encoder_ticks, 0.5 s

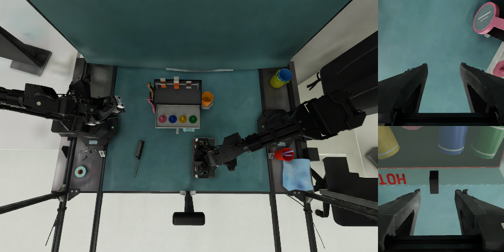R joints 22 15 7 176 -57 24, -154 -38 111, -1 20 -98, -100 1 1, 35. L joints -8 -46 49 14 74 -125, 24 289 194, 20 -26 -94, 39 -87 32, 34. Camera -154 5 783, 21 -1 -98, 1 -100 1
2296,2222,2123,4046,1397,2326,35,1960,1519,2604,2211,2893,627,34

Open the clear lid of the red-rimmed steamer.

2292,2250,2133,4046,1416,2329,34,1960,1519,2604,2211,2893,627,34
